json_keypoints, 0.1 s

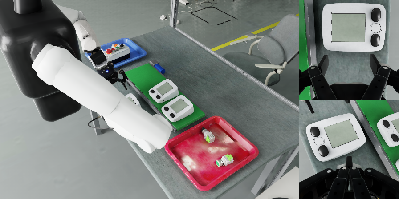R 252 -64 65, 53 44 -72, 83 -41 37, 0. L 270 69 62, 25 -31 -92, -97 -2 -25, 78. Camera -60 -775 870, 37 62 -69, 86 -52 0
{"right": {"points": [188.0, -116.7, 151.1, 243.8, -59.8, 60.8, 260.5, -68.0, 68.2]}, "left": {"points": [239.8, 105.7, 171.8, 222.4, 68.0, 49.1, 316.7, 69.9, 74.0]}}

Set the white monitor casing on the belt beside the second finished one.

{"right": {"points": [181.4, -113.8, 148.2, 239.2, -56.3, 59.6, 255.6, -65.1, 66.8]}, "left": {"points": [241.7, 105.4, 173.3, 224.8, 72.3, 49.1, 319.2, 74.0, 74.3]}}
